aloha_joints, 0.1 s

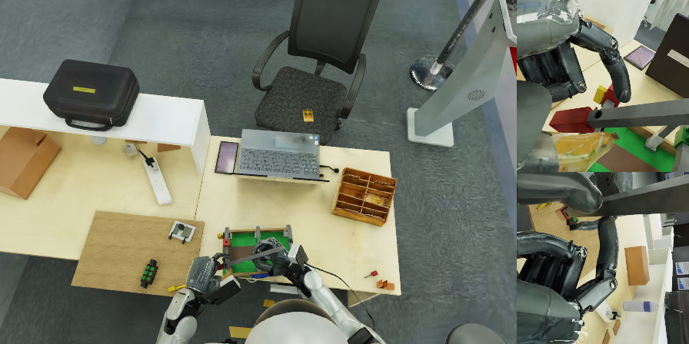R joints -27 0 43 -77 -19 15 -15, 320 60 290, -33 88 34, 94 29 17, 7, tips 30 117 121, 18 131 130, 2 107 74, -19 110 78, -39 109 74. L joints 9 6 -17 -124 -45 -10 11, 309 133 220, 33 -68 -66, -94 -28 -18, 31, tips 55 -111 115, 59 -149 129, 28 -105 68, 7 -114 72, -12 -119 68. Camera 74 43 1320, 46 1 -89, 5 -100 1
[0.164, 0.104, -0.294, -2.170, -0.790, -0.171, 0.185, 0.32, 0.055, -0.111, 0.115, 0.059, -0.149, 0.129, 0.028, -0.105, 0.068, 0.007, -0.114, 0.072, -0.012, -0.119, 0.068, -0.479, 0.002, 0.743, -1.341, -0.334, 0.269, -0.270, 0.07, 0.030, 0.117, 0.121, 0.018, 0.131, 0.130, 0.002, 0.107, 0.074, -0.019, 0.110, 0.078, -0.039, 0.109, 0.074]

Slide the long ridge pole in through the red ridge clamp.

[0.159, 0.098, -0.301, -2.155, -0.799, -0.163, 0.180, 0.29, 0.055, -0.111, 0.115, 0.059, -0.149, 0.129, 0.028, -0.105, 0.068, 0.007, -0.114, 0.072, -0.012, -0.119, 0.068, -0.479, 0.002, 0.743, -1.341, -0.334, 0.269, -0.270, 0.00, 0.029, 0.116, 0.121, 0.018, 0.131, 0.130, 0.002, 0.107, 0.074, -0.019, 0.110, 0.078, -0.039, 0.109, 0.074]
